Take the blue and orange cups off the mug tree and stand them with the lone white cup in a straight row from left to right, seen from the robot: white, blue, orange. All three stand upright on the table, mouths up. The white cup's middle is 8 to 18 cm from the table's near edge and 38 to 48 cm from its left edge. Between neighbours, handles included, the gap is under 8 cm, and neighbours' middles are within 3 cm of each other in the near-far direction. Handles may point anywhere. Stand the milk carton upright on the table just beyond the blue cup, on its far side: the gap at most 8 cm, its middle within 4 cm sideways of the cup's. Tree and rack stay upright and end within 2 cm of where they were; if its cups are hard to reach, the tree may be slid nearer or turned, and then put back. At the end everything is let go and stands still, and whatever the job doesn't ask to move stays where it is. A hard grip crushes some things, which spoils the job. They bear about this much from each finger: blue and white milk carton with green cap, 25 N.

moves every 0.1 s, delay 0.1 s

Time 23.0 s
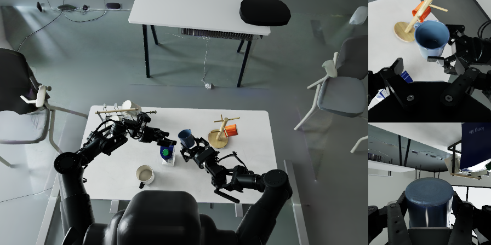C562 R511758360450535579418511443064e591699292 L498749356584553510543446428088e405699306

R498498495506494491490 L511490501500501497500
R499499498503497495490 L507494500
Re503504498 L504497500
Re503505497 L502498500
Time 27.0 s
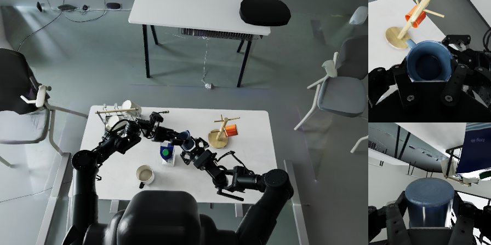C562 R510758359448535578425525439075e592698292 L512752358586551509541444428067e418703309

R500501499500500500505
hold
hold
hold
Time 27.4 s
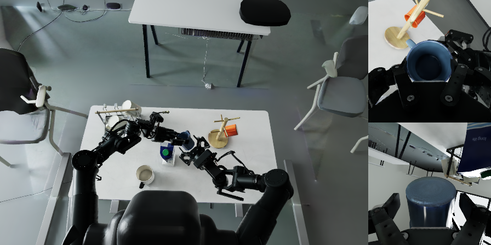C562 R510757359448535578425525439088e592698291 L512752358586551509541444428067e418703309

R506497491
R511493483
R519491478499502501500
R523490476498503502500e525496475
R526498492494509506500e520504478 L490500503502500502490
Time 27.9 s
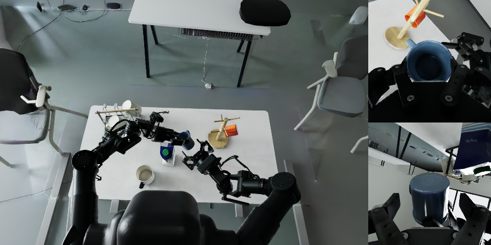C562 R515755351448535578424524439088e597696287 L512752358586551509541444428067e417703309

R528505509490514510500 L479499506505500504490
R533511519488520514500 L476498499507502506490
R540515525486524516500 L478497488507504507490
R547517524485526518500 L488500466507508507490
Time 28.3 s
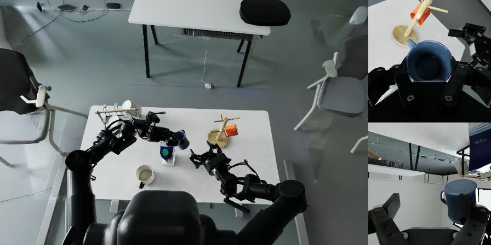C562 R528758355461540583410501457088e602698281 L505752357583555511542452423067e412700308

R552515522486527519500 L497504451508511508490
R558511521486526521500 L498517443508512509490
R562505521487525522500 L494528446508512509490e483506491
R564493524488526521500 L487542453507510510490e487513492
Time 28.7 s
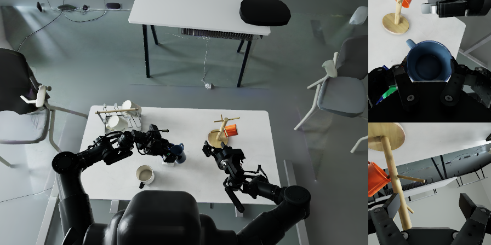C562 R550764363479551584406466497088e605699276 L503757338577564506535467412067e404697305

R561485525488526521500 L484550460506507510490
R551489523490524520500 L481556468507506511490
R544498520490523518500 L481559474508506511490
R533520518487522518500 L481559483508505510490
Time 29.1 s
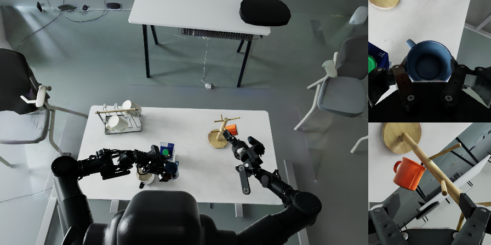C562 R573763371492561578428442538088e608696272 L496778324567574508529484406067e401703303

R525535519486521518500 L482558489508504510490
R512534518488517514500 L485551499507503508490
R506525518491514511500 L490543502505502506490
R499514515494509508500 L495531502502501503490
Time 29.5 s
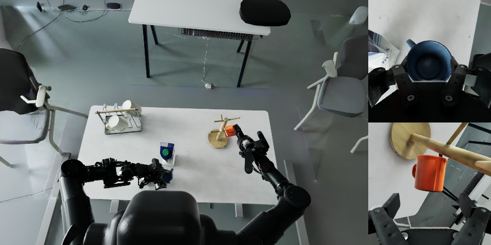C562 R582775378497574568457438565088e603702278 L489800322558581514525499403067e403711302

R499507511496506505500 L499523498
R499502506499503503500 L500512499
R500499503 L500505498
hold
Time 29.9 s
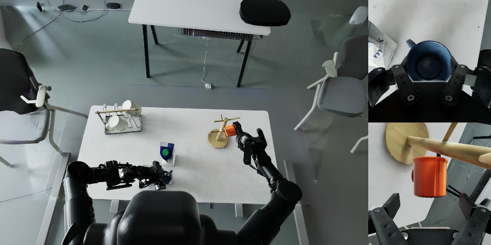C562 R582778381496576564466439571088e599705283 L488807322556581514524500403067e406715301

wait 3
L500504500
L500507500
L500506500
L500504499
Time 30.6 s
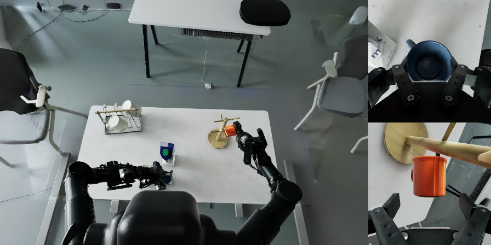C562 R582778381496576565466438571088e599705283 L488809323556581514524500403067e406716301

L500504499
L500505499
L500506500
L500500500
